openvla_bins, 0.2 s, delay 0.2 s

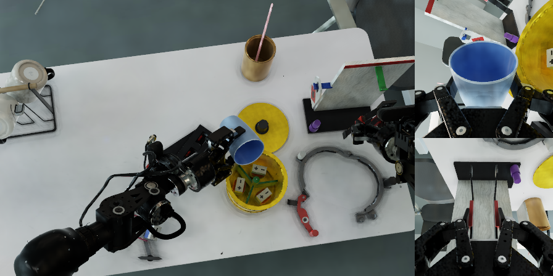R 386 -36 1090, -6 -34 94, -99 10 -3, 47. L 79 9 1055, 73 -47 49, 1 73 69, 74. Camera 1219, 0 -27 -96

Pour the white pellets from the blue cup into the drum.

128 128 128 128 128 128 127 128 128 128 129 128 129 100
